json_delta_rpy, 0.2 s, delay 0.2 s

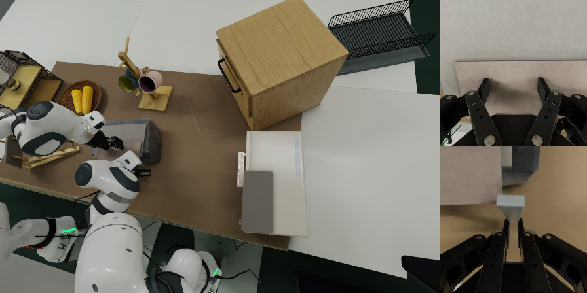R 357 -88 72, 23 2 -97, 18 -98 2, 14. L 431 56 137, 1 -1 -100, 19 -98 2, 71. Camera 255 -583 921, 30 20 -93, 20 -97 -15

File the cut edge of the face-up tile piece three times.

{"right": {"position": {"x": -5.6, "y": -2.1, "z": 2.9}, "rotation": {"roll": 0.0, "pitch": 0.0, "yaw": 0.2}, "grip": 0.00}, "left": {"grip": 0.80}}
